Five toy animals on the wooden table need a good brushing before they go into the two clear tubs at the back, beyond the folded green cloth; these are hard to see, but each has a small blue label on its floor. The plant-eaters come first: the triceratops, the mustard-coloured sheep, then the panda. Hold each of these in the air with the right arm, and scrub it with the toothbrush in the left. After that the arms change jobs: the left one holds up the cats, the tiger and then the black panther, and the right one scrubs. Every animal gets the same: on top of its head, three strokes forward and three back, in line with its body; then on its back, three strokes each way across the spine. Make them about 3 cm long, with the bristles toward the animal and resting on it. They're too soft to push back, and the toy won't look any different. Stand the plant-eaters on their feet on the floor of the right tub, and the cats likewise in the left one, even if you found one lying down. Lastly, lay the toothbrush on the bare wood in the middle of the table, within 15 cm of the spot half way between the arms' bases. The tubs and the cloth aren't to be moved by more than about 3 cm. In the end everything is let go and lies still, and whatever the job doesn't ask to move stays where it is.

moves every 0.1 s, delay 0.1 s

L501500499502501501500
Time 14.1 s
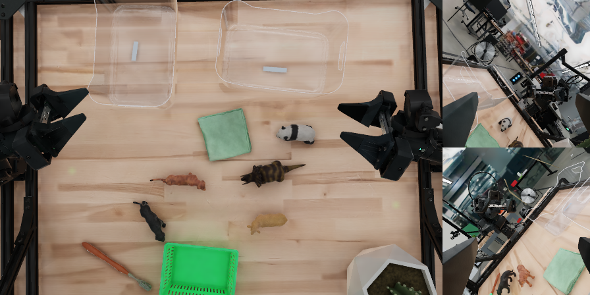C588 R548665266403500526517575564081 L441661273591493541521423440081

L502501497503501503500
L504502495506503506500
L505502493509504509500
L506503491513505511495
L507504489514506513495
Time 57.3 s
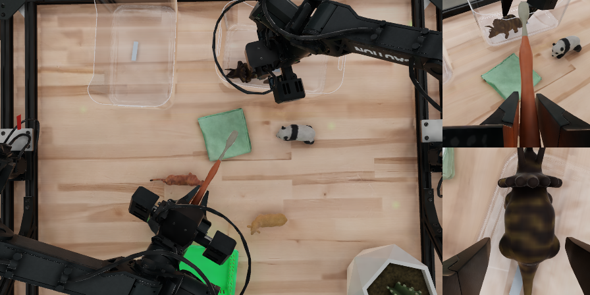C588 R520709299465594493478499598059 L489677236540563567587499450013

R500474500
R500469500
R501467497
R501468495
R502476489
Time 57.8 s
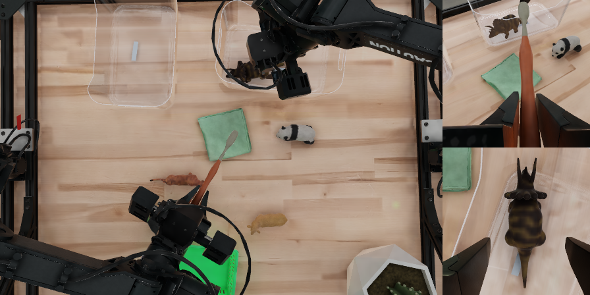C588 R520697299465594493478499597059 L489677236540563567587499450013

R502482484
R503492475
R504499468499501500500
R504503465
R504503465
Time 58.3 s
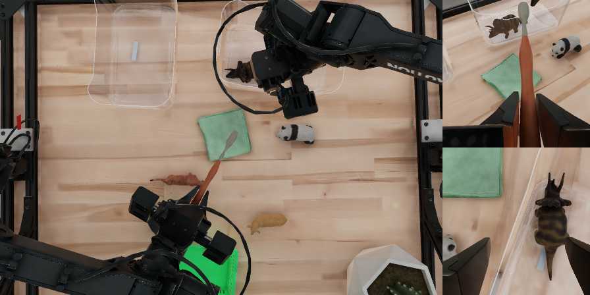C588 R521690290465593493478499597059 L489677236540563567587499450013

R504503464500501499496
R504502465
R504503465
R504503464499501500500
R504503465
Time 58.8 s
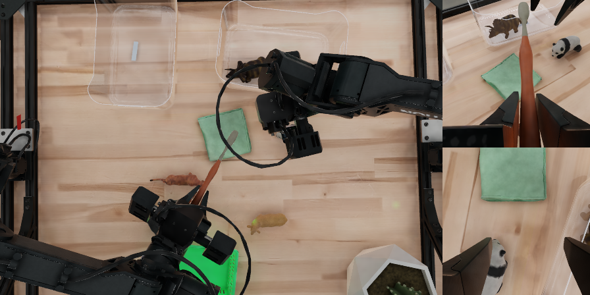C588 R523691272466594494479499598057 L489677236540563567587499450013

R504503464
R505503465500501500500
R505503465
R504503465500502500495
R504502464500501500495
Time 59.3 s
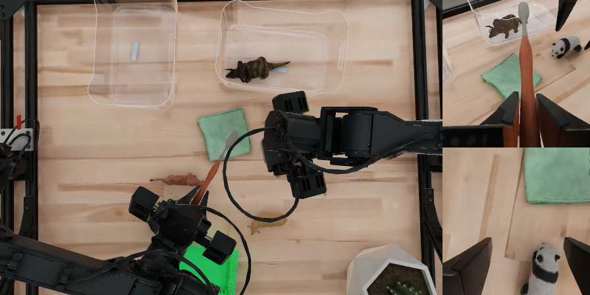C588 R526693253466594494480499598056 L489677236540563567587499450013

R504502464
R504503465499501500500
R504503466
R504503466
R504503468500501499500
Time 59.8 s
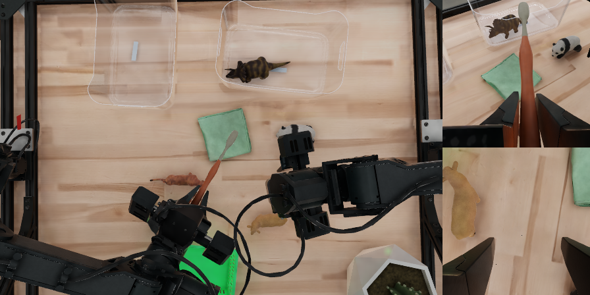C588 R528694235465594494482500598053 L489677236540563567587499450013

R503502473
R502501478
R501501488
R501501490
R501500490500501500500
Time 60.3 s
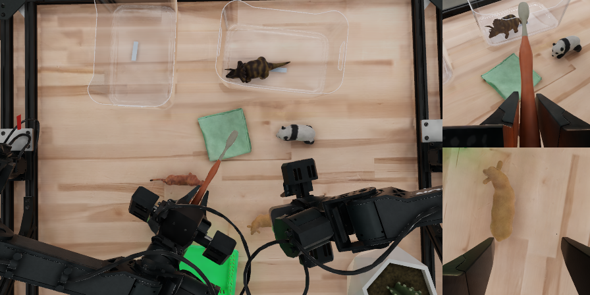C588 R530695224466594494483500598053 L489677236540563567587499450013

R502500489
R501500491
R501501493
R500500494
R501501495
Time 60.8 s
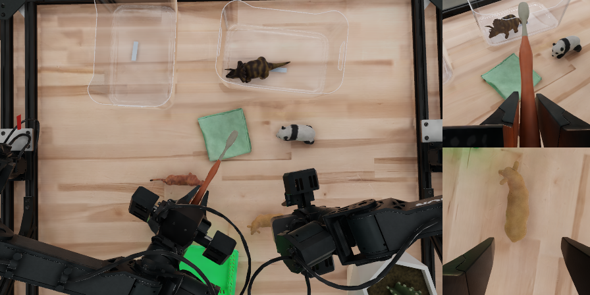C588 R530695220466594495483500599053 L489677236540563567587499450013

R500500495
R500500495
R500500496
R500500498
hold
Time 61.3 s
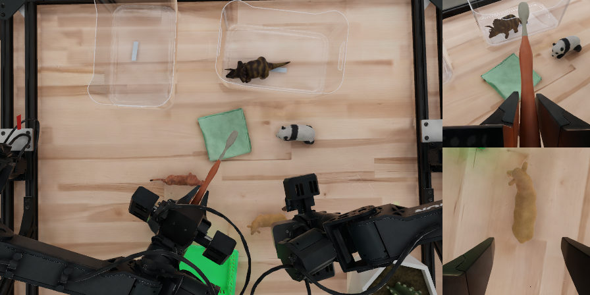C588 R530695218466594495483500599053 L489677236540563567587499450013

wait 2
R500504500
R499508500
R497516499
R495521499
R494525499
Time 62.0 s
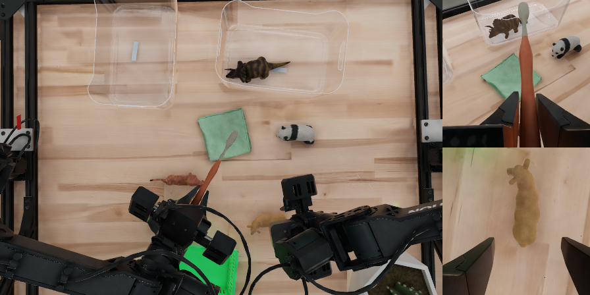C588 R530698217466594495483499599053 L489677236540563567587499450013

R495526499
R495520499500501500484
R496514500500501500484
R498508500500500500460
R499504500500500500462
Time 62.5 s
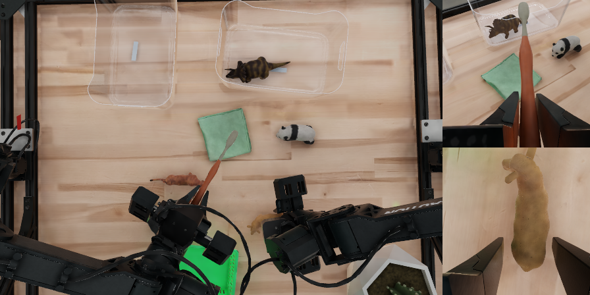C588 R527709217466594495484499599034 L489677236540563567587499450013

R500501500500500500472
R500501500500500500472
R500501500500500500472
hold
R501500500
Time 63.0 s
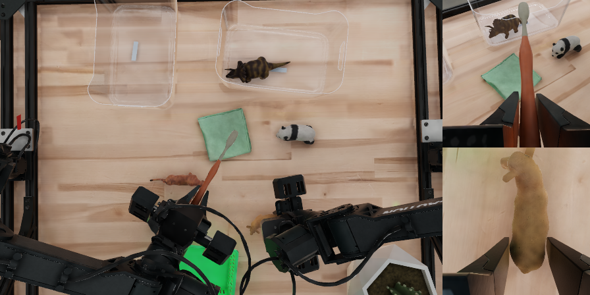C588 R527709217466594495484500599029 L489677236540563567587499450013

R501498500
R501492500
R500485501
R498477505500502501490
R496473508500503501490
R494474516500507501490
R492477521500510500490
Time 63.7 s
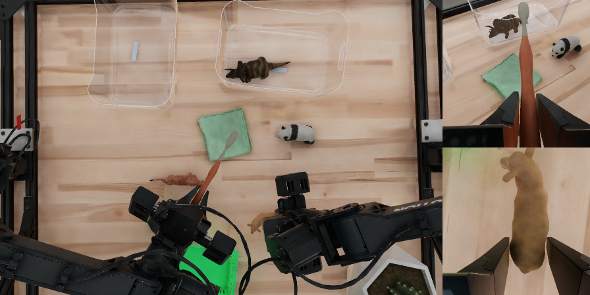C588 R527701219466594497487499599029 L489677236540563567587499450013

R489480528500512500490
R488482530500513501490
R488483532500514501490 L501497497
R489483531499513501490 L502495495
R490484529499512501490 L504494490500501501490
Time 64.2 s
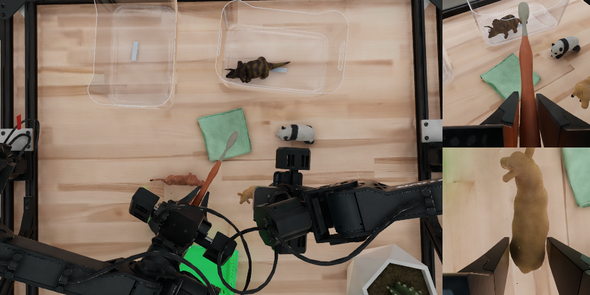C588 R522693233466594504509499600029 L489676235540563567587499450013

R491486525500511501490 L504494488
R493489519500509500490 L504494489500501500490
R495493511500505500490 L502497493
R496494508500503501490 L502500495
R496494509500504501490 L502500495499501500490
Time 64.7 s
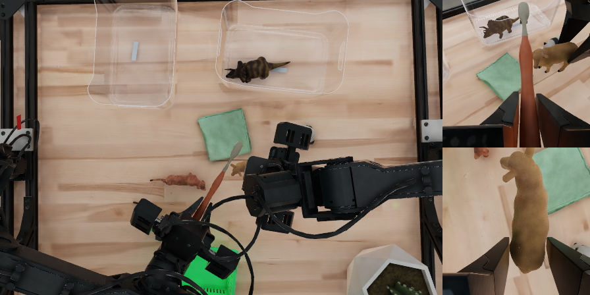C588 R518688243467594509523499597029 L491673231540563567586499449013

R496494510500505500490 L502500494
R496494508500504500490 L502500495
R497495507 L502500496
R498496505500502501490 L502500497
R498496505 L501501497
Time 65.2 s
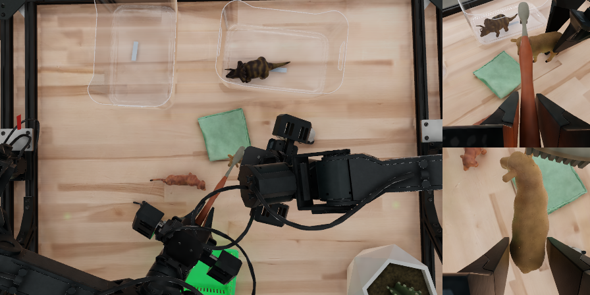C588 R517686247468594511529499596029 L491673229541563566585499448013

R497496504499502501490 L501500498
R497496504500502501490 L501501497
R498496504 L501500498
R499497502 L501500499
R499497501
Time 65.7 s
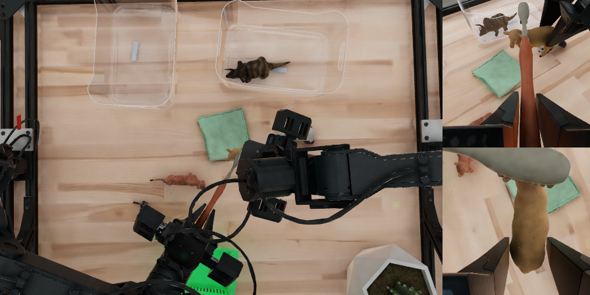C588 R516685249468594512531499595029 L492673228541563566585499448013

R499498500
hold
R499498500
R499498500
R499498501
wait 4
L500509499501501500490
L501517499501500499490
L501517499
L500511500
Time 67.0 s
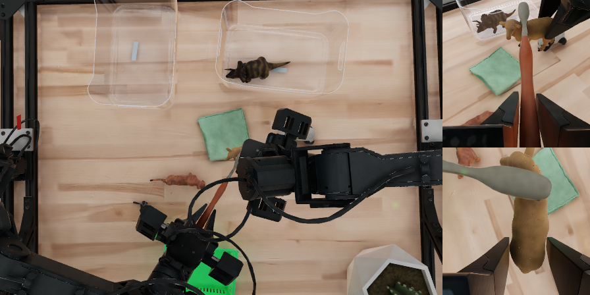C588 R516685249467594512531499595029 L492677228541563566585499448013

L492504503
L484501505
L480501506
L480503506
L496501501
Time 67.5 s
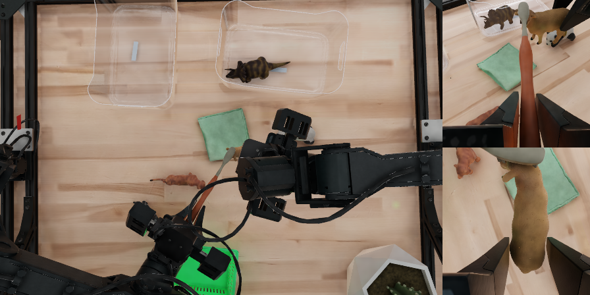C588 R516685249467594512531499595029 L486680229541562566585499448013

L512496496
L520496495
L520500495
L504501499
L488499504
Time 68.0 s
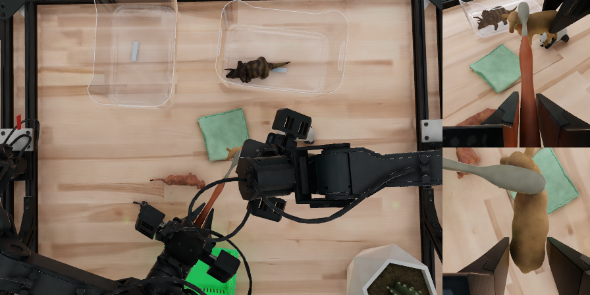C588 R516685249467594512531499595029 L491679228541562566586498448013

L480502506
L481504506
L496501501
L512496497
L520497495
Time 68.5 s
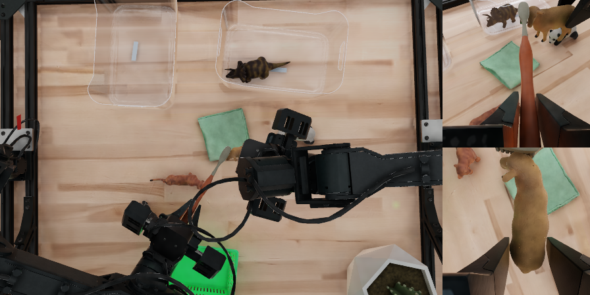C588 R516685249467594512531499595029 L486680229541562566585499448013

L520500495
L504500499
L488499504
L480502506
L480503506
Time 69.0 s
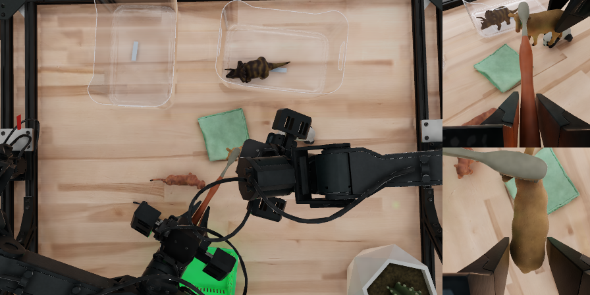C588 R516685249467594512531499595029 L489679229541562567585499448013

L496501501
L512496496
L520496494
L520500494
L512494496
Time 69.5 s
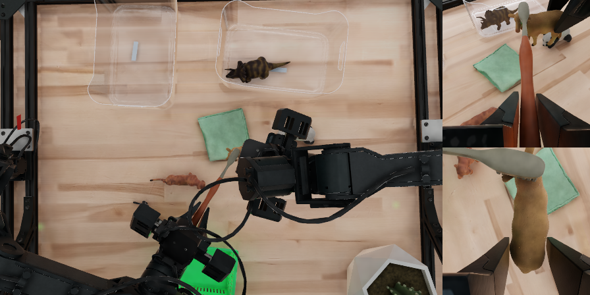C588 R516685249467594512531499595029 L490679228541562566586498448013

L504484499
L505486495
L510493490
L509509490
L505520494
